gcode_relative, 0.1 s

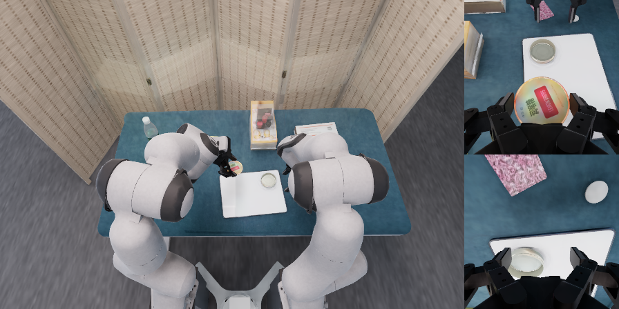R 433 -209 61, -1 36 -93, -100 -3 0, 77. L 458 29 147, 2 -57 -82, -100 -3 0, 70. Camera -151 2 1240, 52 3 -85, 3 -100 -1

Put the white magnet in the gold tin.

T1 G91 G1 X-16.0 Y-15.1 Z0.8 A-5.5 B-0.3 C0.0 S55.7
T2 G91 G1 X-0.4 Y0.1 Z0.1 A0.0 B0.0 C0.0 S55.0
